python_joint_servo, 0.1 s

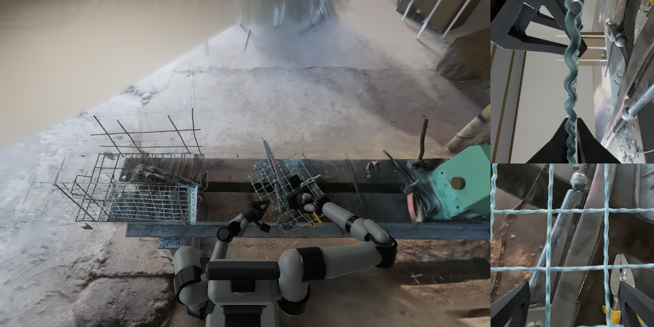R joints -68 75 -86 -112 76 20 4, 416 -236 118, 53 28 -80, 47 -88 0, 65. L joints 33 9 -25 -131 -98 -35 -12, 383 -117 120, 61 -79 -1, -1 0 -100, 5. Camera -123 4 1231, 54 -1 -84, 0 -100 1
right.servo_j([-1.181, 1.305, -1.495, -1.961, 1.335, 0.354, 0.066])
right.gripper.move(0.065)
left.servo_j([0.574, 0.153, -0.432, -2.279, -1.704, -0.612, -0.211])
left.gripper.move(0.005)

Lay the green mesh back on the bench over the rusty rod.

right.servo_j([-1.170, 1.286, -1.490, -1.949, 1.340, 0.352, 0.084])
right.gripper.move(0.026)
left.gripper.move(0.000)
